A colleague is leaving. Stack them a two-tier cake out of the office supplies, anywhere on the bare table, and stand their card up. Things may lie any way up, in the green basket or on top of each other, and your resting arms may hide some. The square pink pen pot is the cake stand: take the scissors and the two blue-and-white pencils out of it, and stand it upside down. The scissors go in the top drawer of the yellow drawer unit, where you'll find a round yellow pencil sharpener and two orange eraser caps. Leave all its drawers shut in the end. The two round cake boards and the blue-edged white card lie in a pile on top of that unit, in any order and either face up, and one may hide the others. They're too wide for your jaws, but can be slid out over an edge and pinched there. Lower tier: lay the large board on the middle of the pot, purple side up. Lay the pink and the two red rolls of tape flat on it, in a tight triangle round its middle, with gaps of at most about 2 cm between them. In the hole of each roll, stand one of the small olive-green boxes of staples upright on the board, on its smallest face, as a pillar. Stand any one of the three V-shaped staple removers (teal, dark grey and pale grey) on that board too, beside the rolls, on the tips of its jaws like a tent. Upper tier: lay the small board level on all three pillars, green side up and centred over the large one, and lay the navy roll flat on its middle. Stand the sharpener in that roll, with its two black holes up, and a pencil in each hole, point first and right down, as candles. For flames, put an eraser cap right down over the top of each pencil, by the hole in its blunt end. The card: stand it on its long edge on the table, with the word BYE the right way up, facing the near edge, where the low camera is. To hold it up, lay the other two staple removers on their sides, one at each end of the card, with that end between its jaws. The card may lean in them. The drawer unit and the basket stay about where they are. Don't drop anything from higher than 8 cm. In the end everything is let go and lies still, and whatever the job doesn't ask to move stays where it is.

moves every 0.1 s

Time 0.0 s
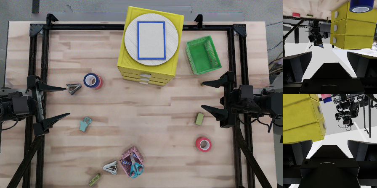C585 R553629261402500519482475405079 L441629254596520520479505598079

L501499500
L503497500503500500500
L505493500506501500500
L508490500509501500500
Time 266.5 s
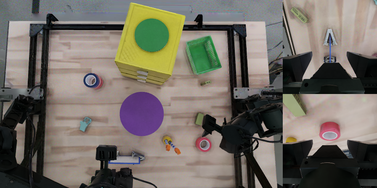C585 R574662215469579447586500449078 L474647195500600500503500600078

R495511492
R495512492
R495512492
R495512492
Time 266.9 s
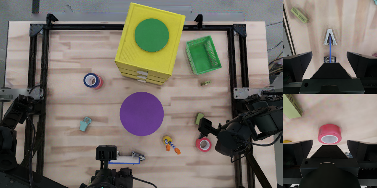C585 R572667212469580448586500449078 L474647195500600500503500600078

R495512491
R495512491
R496511493
R496509494
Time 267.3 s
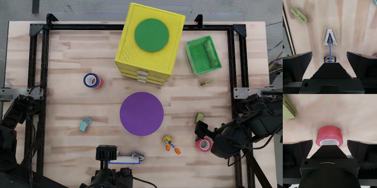C585 R570672208469580448586500449078 L474647195500600500503500600078

R498506497499500500468
R499502499499500500468
R500500500500500500479
R501500500500500500489
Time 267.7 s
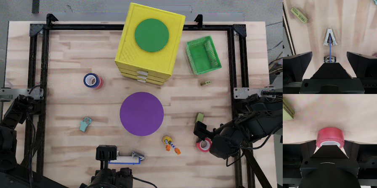C585 R570673208469579447586500449058 L474647195500600500503500600078

R500500500500499500489
R500500500500500500489
hold
hold
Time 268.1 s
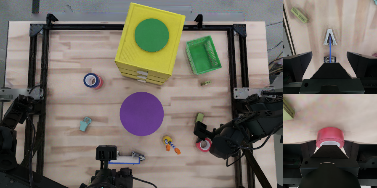C585 R570673208469579448586500449058 L474647195500600500503500600078

R501491500
R501482500
R500477500
R500477500
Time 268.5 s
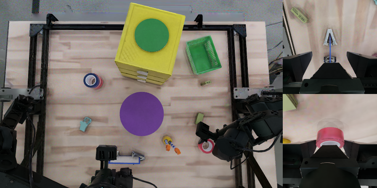C585 R570666208469579448586500449058 L474647195500600500503500600078

R500487500
R500495500
hold
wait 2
R490493503500502501490
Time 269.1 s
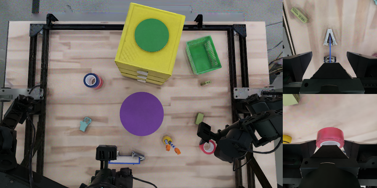C585 R569664208469579448586500449058 L474647195500600500503500600078

R481487506500505501490
R469478513501510502490
R462474517502512503490
R458471522502513503490
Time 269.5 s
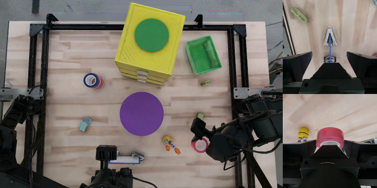C585 R557655213460579454578503438058 L474647195500600500503500600078

R460472525502513503490
R465476524502511502490
R470481521501509501490
R474483518501508501490
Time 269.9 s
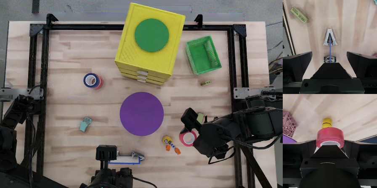C585 R543646222452579462568507427058 L474647195500600500503500600078

R472484517500508501490
R470487516500508500490
R470488516500507500490
R469491513499506499490
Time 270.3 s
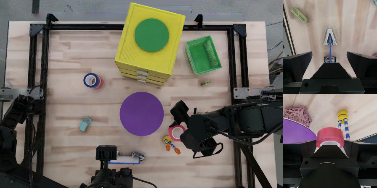C585 R531641227448579467560507421058 L474647195500600500503500600078

R466494512498506499490
R466496511498506499490
R468499509498505499490
R472501508498504499490
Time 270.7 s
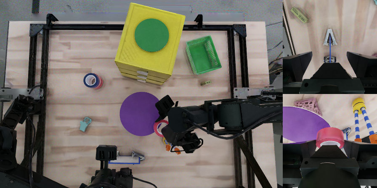C585 R518641231447579469554504416058 L474647195500600500503500600078

R478502506499503499490
R482502505499502499490
R485501503499502499490
R492501502
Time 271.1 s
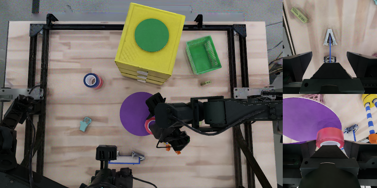C585 R511641233447579470552502414058 L474647195500600500503500600078

R494501502
R493501503499501500490
R493502503
R494501502
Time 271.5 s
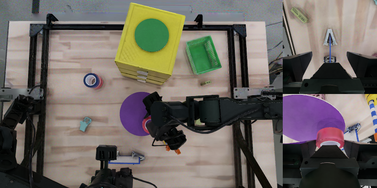C585 R509642234447579470551501414058 L474647195500600500503500600078

R494500501
R495501501500501500490
R495500501
R495501502499501499490
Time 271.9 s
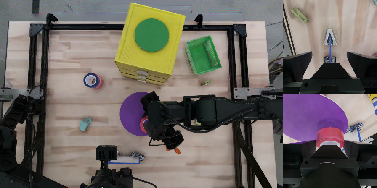C585 R506642234447579470550501413058 L474647195500600500503500600078

R497501502
hold
hold
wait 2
R499503500502500500490
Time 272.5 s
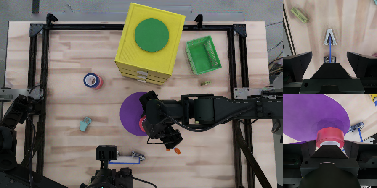C585 R506643235447579470550500413058 L474647195500600500503500600078

R499506500
R499510500
R499511501
R500509500
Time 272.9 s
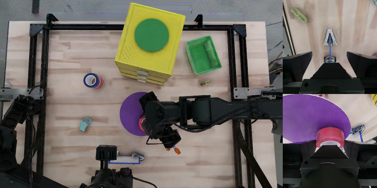C585 R506646234447580471549501413058 L474647195500600500503500600078

R500506499
R500503500501500500515
R500502500501500500515
R500501501500500500512
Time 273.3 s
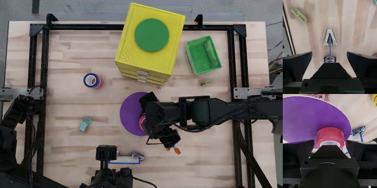C585 R506647234447580472549502413071 L474647195500600500503500600078

hold
hold
hold
hold
R507490503
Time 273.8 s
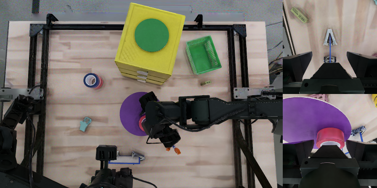C585 R506647235447580471549501413072 L474647195500600500503500600078

R513481506
R514470507
R512465506
R507465504500500500507
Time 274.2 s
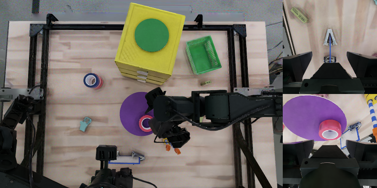C585 R511635237448580471550501413073 L474647195500600500503500600078

R503470501500500500507
R500483500
R500494500
hold
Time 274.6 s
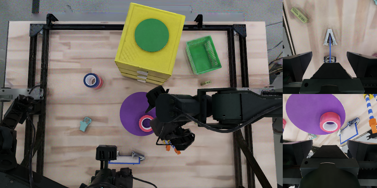C585 R511629237448580471550501413078 L474647195500600500503500600078

hold
L499498510
L496496534502498501500
L490494560504497502500
L484495572506497503500
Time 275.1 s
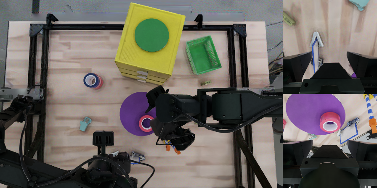C585 R511629237448580471550501413078 L471645211498600503500497600078

L479497566505498504500
L482499544503499503500
L491499519
L498500504
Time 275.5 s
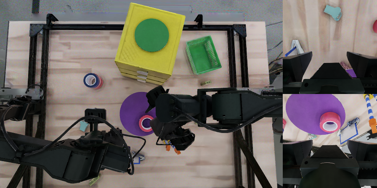C585 R511629237448580471550501413078 L465644226494600506499493600078

hold
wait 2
L500500503500500499500
L501500512498499497500
L501501524496497495500
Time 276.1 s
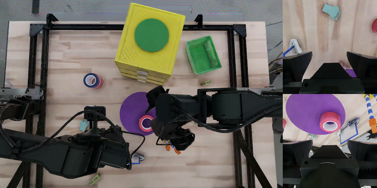C585 R511629237448580471550501413078 L466644229497600505498495600078

L500501535494496493500
L498502543493496490500
L494504549494496487500
L490506552496496484500
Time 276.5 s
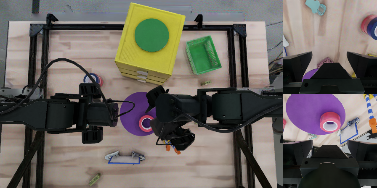C585 R511629237448580471550501413078 L464645247513599497492504600078

L485508553498496483500
L481510551500496483500
L479511546502495483500
L478511540505496484500
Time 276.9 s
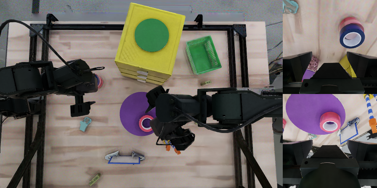C585 R511629237448580471550501413078 L455649266536593499486506599078

L478511534506496487500
L480510527506497489500
L485508519505498492500
L491505511503499495500
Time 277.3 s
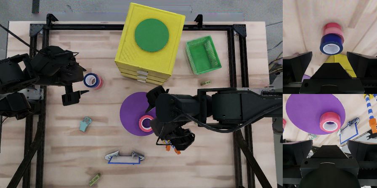C585 R511629237448580471550501413078 L448652276548587508483501599078

L496502504
hold
hold
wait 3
L503506501
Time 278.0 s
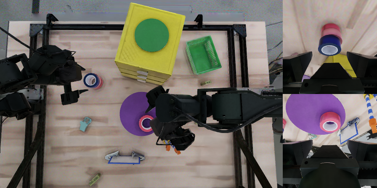C585 R511629237448580471550501413078 L448653276550586508483500599078

L506511501
L505508500
L505508501
L506510501
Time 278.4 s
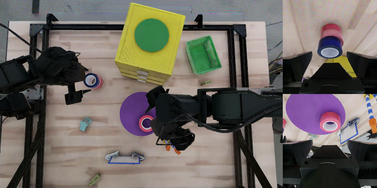C585 R511629237448580471550501413078 L450656276550586508483501599078

L505509501
L505509501
L506510501
L504508500500500500467
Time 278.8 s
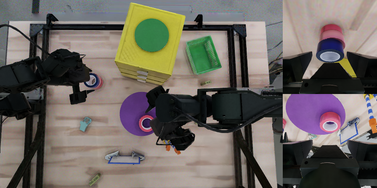C585 R511629237448580471550501413078 L452660277550586508483501599073

L501502501501500500467
L500500500501500500478
L500500500500500500489
L500500500500500500489
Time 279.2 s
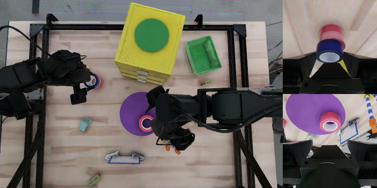C585 R511629237448580471550501413078 L452660277550586509483500599057

L500500501500500500489
hold
hold
L500493500
L500487500
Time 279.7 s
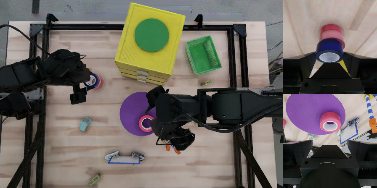C585 R511629237448580471550501413078 L452659277549586508483500599057

L500484500
L500490500
L500490500
L500487500
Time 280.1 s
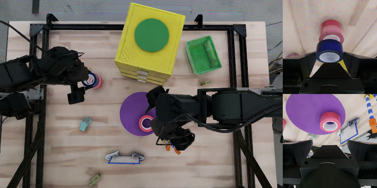C585 R511629237448580471550501413078 L452654277549586508483500599057

L500484500
L500484500
L500487500
L500487500
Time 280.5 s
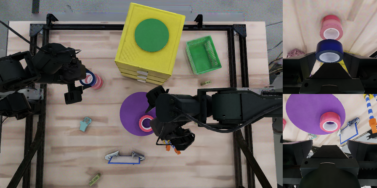C585 R511629237448580471550501413078 L452649277550586508483500599057

L500486500
L500485500
L500484500
L500487500
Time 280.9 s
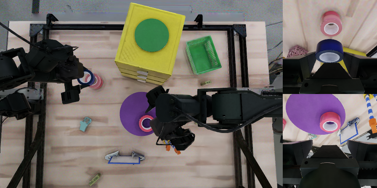C585 R511629237448580471550501413078 L452643277550586508483500599057

L500487500
L499486500
L499486500
L500492500
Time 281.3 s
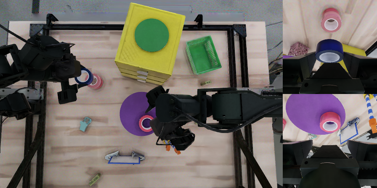C585 R511629237448580471550501413078 L452638277550586508483500599057

L500498500
hold
hold
L503504498
L510513492
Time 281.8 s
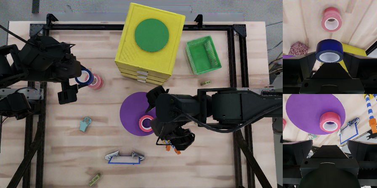C585 R511629237448580471550501413078 L453639276550586508484500599057

L519525483499500501490
L523536474
L523543467
L519545461
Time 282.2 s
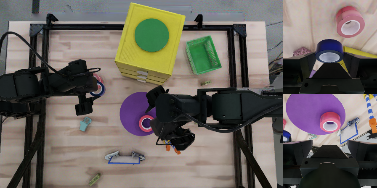C585 R511629237448580471550501413078 L460651267549587508484500599057

L514543459
L507538462
L502530470500500499490
L500518482
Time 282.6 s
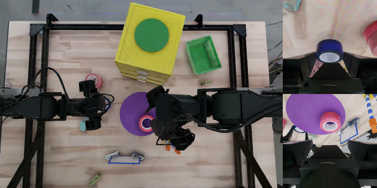C585 R511629237448580471550501413078 L464667252549587508484500599057

L500507492
hold
hold
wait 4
L499506501
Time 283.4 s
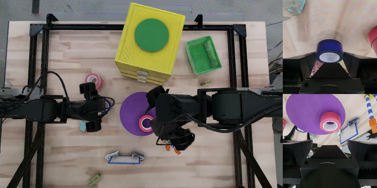C585 R511629237448580471550501413078 L464668251549587509484500599057

L500512500
L499510500
L500506500
L499505500
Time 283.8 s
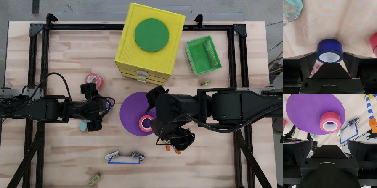C585 R511629237448580471550501413078 L464671251549587509483500599057

L500503500499500500519
L501501500499500500519
L500500500500500500515
hold
